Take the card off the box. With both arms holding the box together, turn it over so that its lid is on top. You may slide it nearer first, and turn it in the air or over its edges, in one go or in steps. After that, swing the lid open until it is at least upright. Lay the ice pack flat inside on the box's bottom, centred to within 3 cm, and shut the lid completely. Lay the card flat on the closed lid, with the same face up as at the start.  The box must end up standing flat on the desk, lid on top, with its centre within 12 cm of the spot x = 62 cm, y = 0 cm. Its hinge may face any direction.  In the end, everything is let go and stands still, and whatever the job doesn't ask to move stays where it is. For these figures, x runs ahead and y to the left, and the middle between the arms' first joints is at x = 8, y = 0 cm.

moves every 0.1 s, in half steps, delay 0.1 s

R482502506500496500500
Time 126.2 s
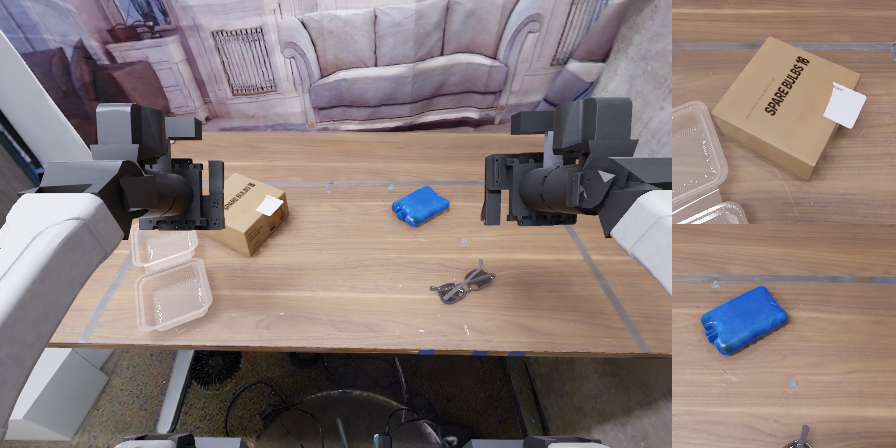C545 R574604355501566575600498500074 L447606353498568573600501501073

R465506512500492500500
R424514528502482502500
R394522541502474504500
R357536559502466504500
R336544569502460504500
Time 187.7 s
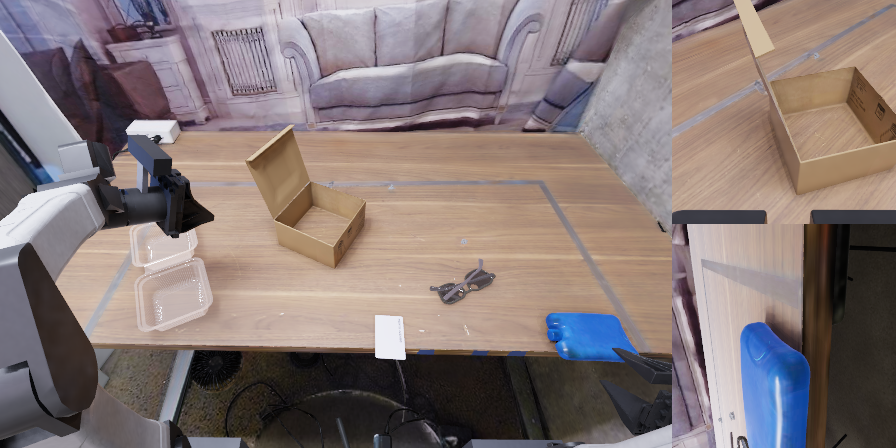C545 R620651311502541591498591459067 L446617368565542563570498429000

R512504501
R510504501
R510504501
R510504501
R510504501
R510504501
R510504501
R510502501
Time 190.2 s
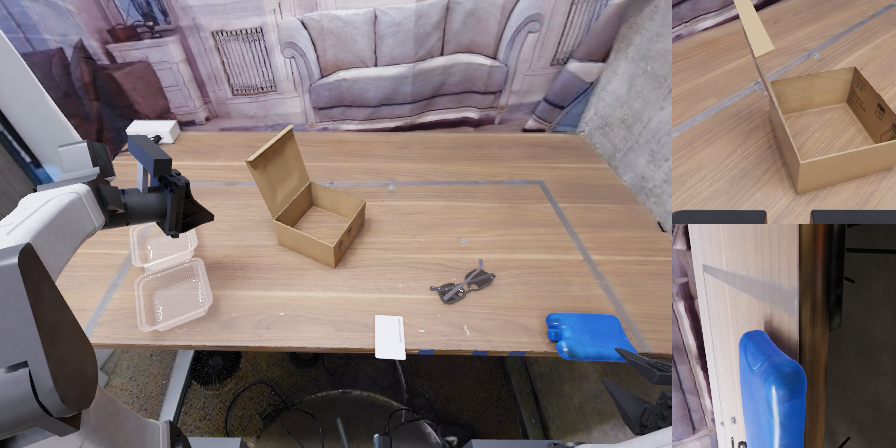C545 R621651311503541591497591459067 L446617368565542563570498429000

R498512518
R494514525
R490514541
R493512551
R499510554
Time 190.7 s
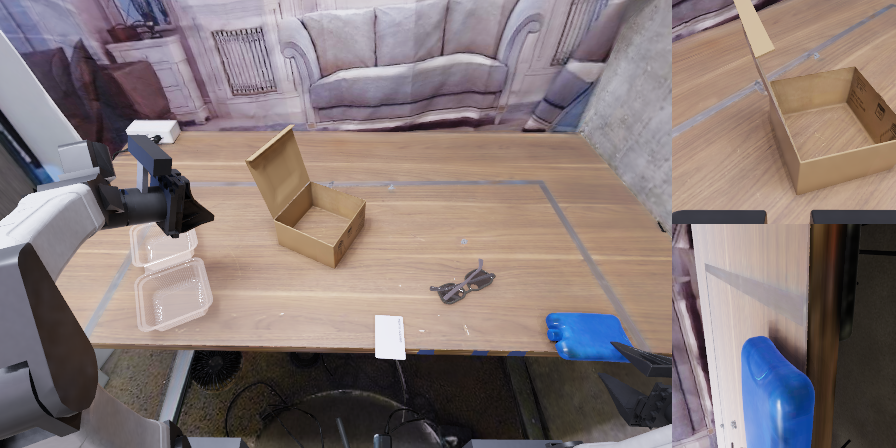C545 R621652316502539592498592461067 L446617368565542563570498429000

R507508550496506500500
R513508531494510501500
R512510515494510501500
R506512503494508501460
R506512501494506497460
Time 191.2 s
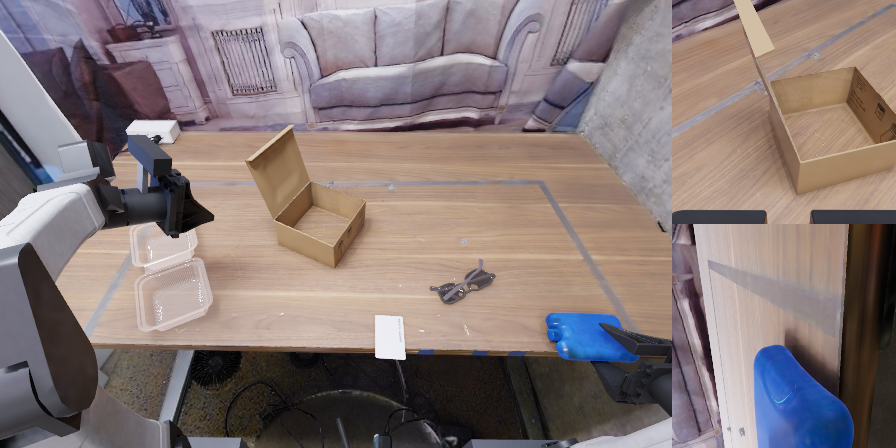C545 R620652323502540592496592460060 L446617368565542563570498429000

R506502503500502496460
R507488507505498493465
R507490507503498494466
R507490507503498494466
R507490507503498494466
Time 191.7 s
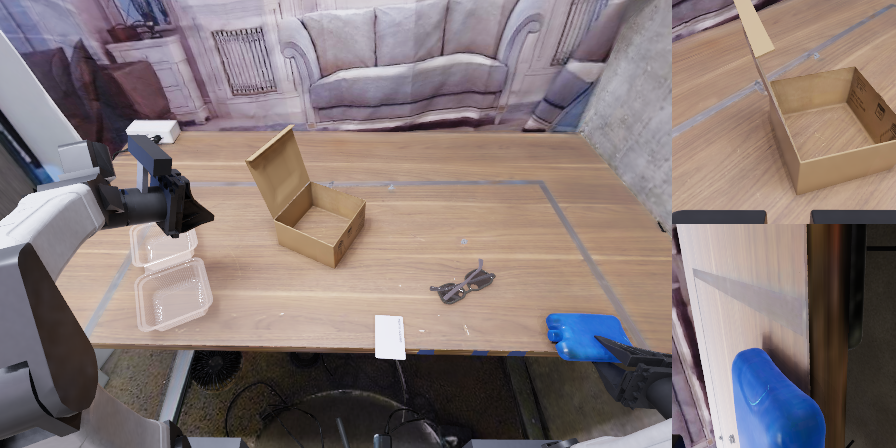C545 R620654322503543590493590458034 L446617368565542563570498429000

R507490509503498494490
R507490507503498494490
R507490507503498494490
R507490507503498494490
R507490507503498494490
R507490507503498494490
R507490507503498494490
R507490507503498494490
R507490507503498494490
R507490507503498494490
R507490507503498494490
R507490507503498494490
R507490507503498494490
R505464514503494492490
R506438518503490490490
R505386528503480488490
R504340538504470483468
R494334539500460484475
R473348535495452490475
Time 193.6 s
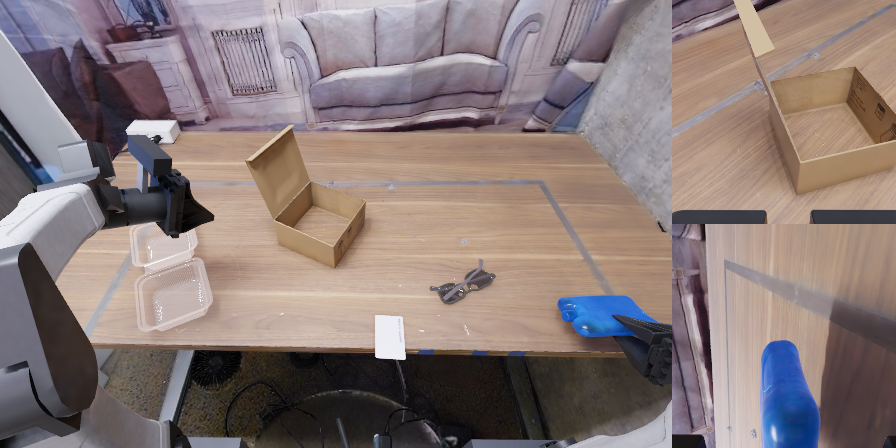C545 R625637327500542591509591459025 L446617368565542563570498429000

R412382547490442497475
R361406558488436499490
R304436568484436502490
R280444570483442496490
R278444572489450487490
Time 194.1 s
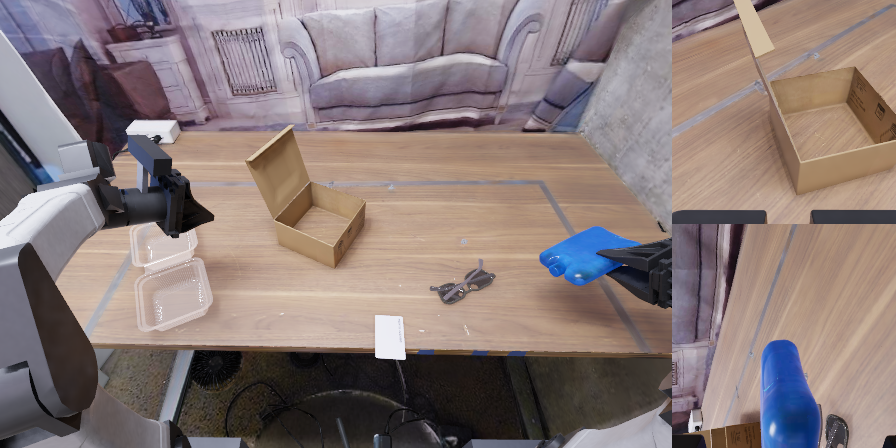C545 R607615342468546583535587465025 L446617368565542563570498429000

R291444579492456483490
R308458588494460479490
R319468601498462476490
R320486608498464476490
R320506612496466476490
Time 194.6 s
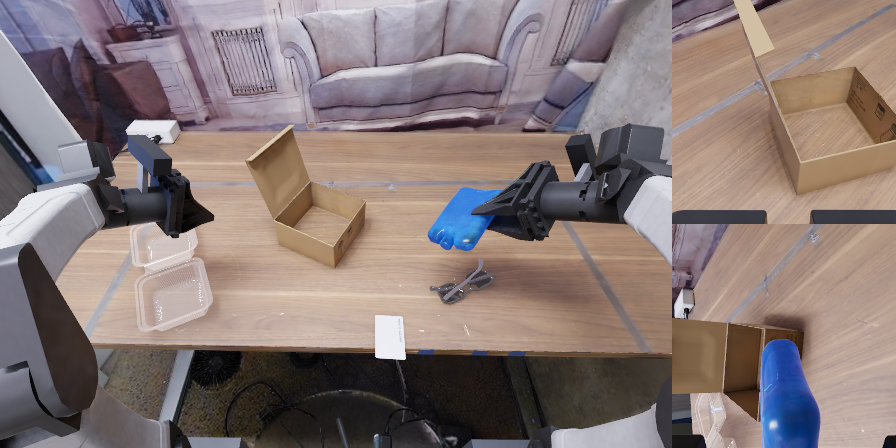C545 R559607358441555560557580482025 L446617368565542563570498429000

R318520609498468476490
R318522607500470478490
R319522601500474480490
R321522594498478482490
R363518572498486484490
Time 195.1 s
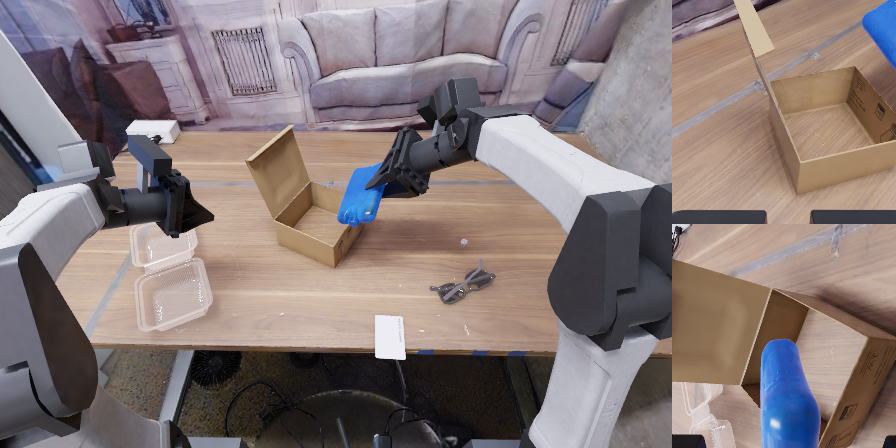C545 R516611380434563540569572501025 L446617368565542563570498429000

R404516548497492486490
R463512514493500489490
R505504506493506493490
R520502496493506495490
R516498498496506496490
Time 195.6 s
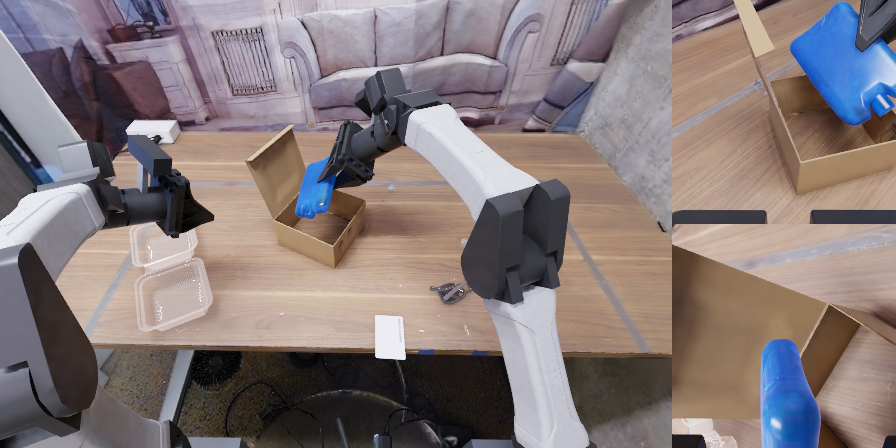C545 R497615388434567534573568507025 L446617368565542563570498429000

R512494503
R508492503
R508492503
R509490505
R507490505
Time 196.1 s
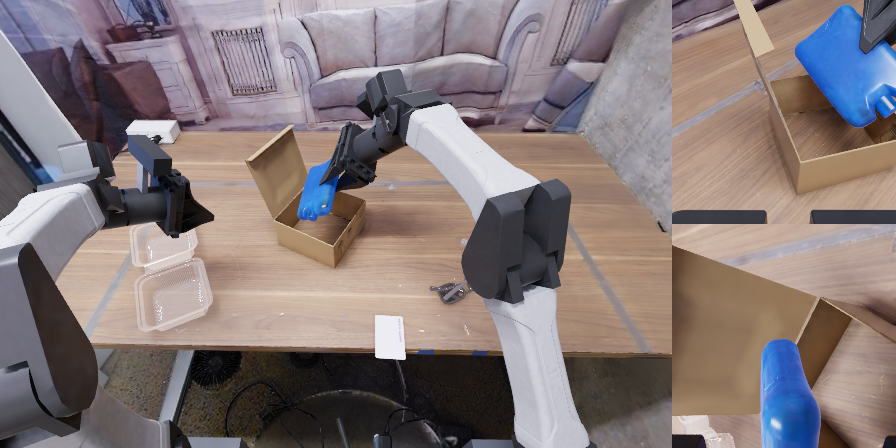C545 R498616387435568533573568505025 L446617368565542563570498429000

R507490505
R507490505
R507490505
R507490505
R507490505
R507490505
R504494504
R502496502
hold
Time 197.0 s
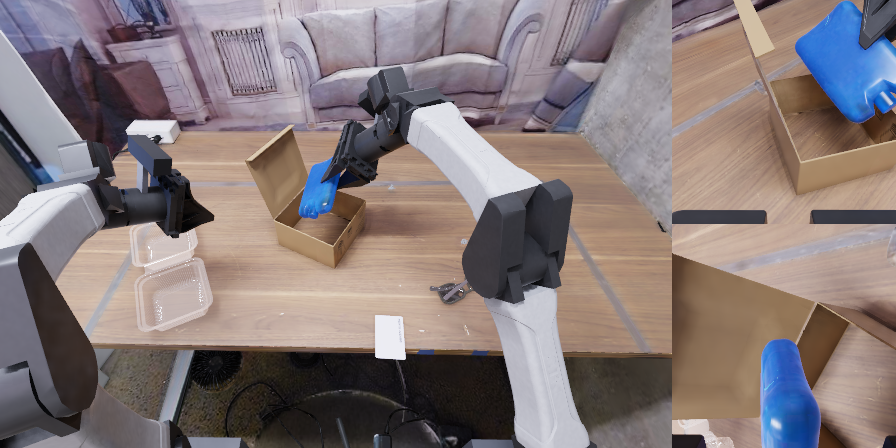C545 R499615388435568534574567504025 L446617368565542563570498429000

hold
R500506502
R500514502500498498490
R500534504500496496490
R501554506499496492490
R501572506499496490490
R499590506497494488490
R494594503497494488490
R488588501497496490490
R483580496499496492490
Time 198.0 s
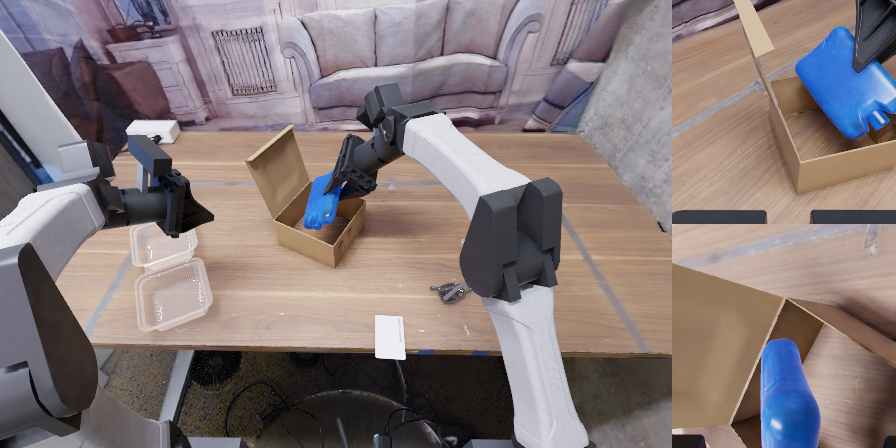C545 R500625389439572532577564502025 L446617368565542563570498429000

R480572496501496494490
R476568498498500496490
R476562502492506501490
R477558510484518504490
R481560510477526506490
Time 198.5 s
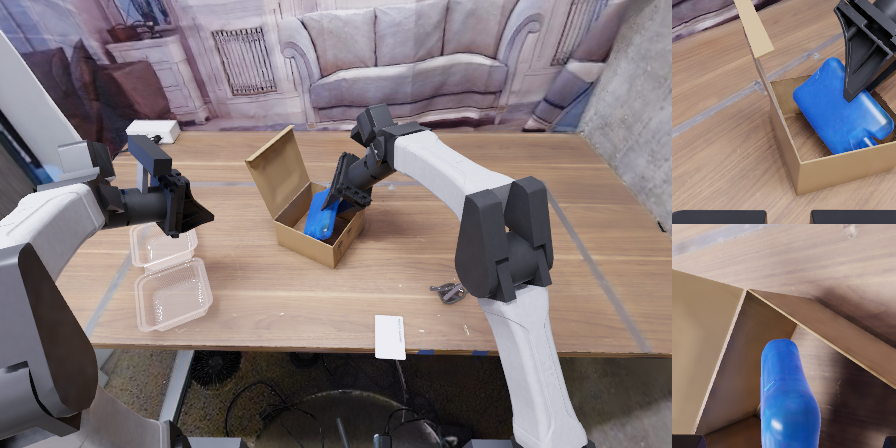C545 R498635389441575531578562499025 L446617368565542563570498429000

R477560510469534507490
R473554513465538510490
R471544515467538509490
R471528515471534509490
R477528506478522504490
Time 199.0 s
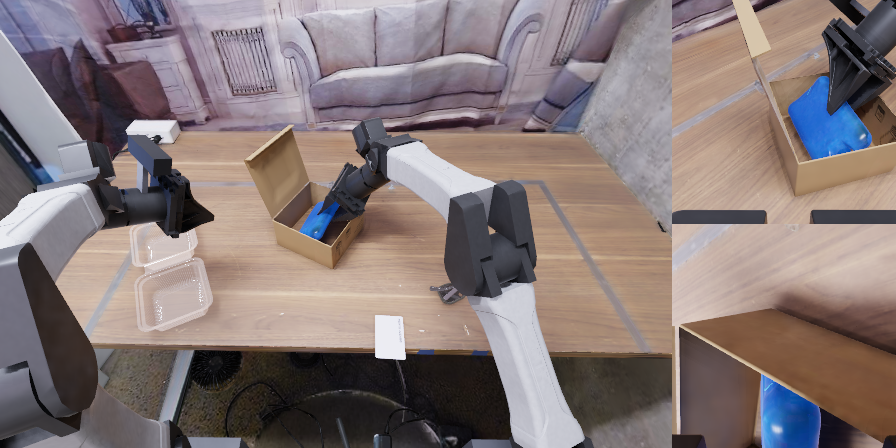C545 R495642392444577530572563472025 L446617368565542563570498429000

R483528496484512502490
R489524489490506499490
R493520489492502499490
R493522489494500499490
R493522487494498499490
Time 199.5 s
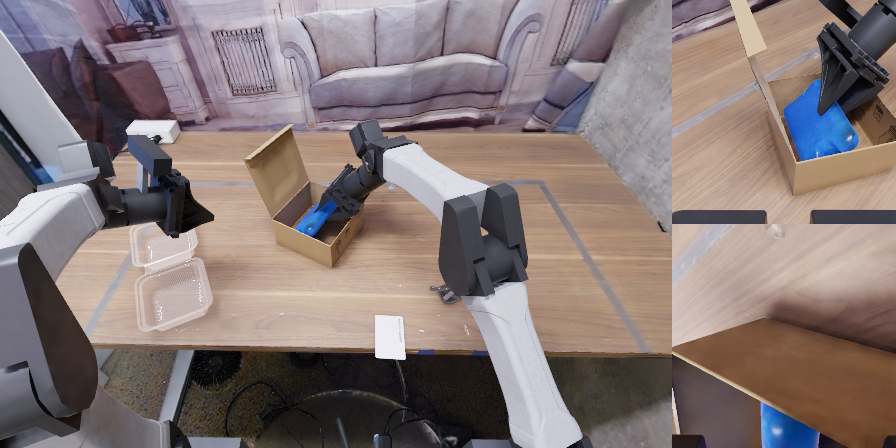C545 R494643394445578530568563463025 L446617368565542563570498429000

R493520487
R493522487
R493520487
R493520487
R493522487
R493520489
R493520487
R495520486493500495525
R495518486493500493525
R497514486491500491524
R504522480489500487505
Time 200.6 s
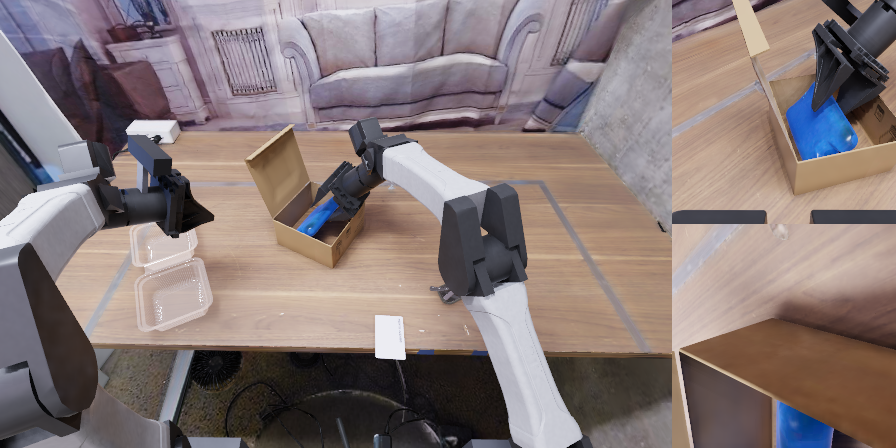C545 R493641394444577531567564462048 L446617368565542563570498429000

R512528475486500485500
R515530472484500485500
R519514472487500487500
R521498474491498489500
R523486472491498491500
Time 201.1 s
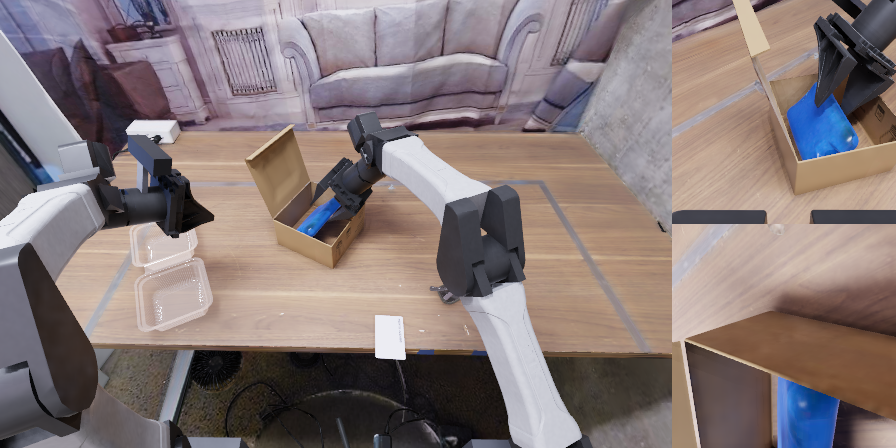C545 R494639392447580529569560460051 L446617368565542563570498429000

R529470471493498491500
R532436475502498502500
R534404477509498513500
R539390470516496520500
R537390472521496526500
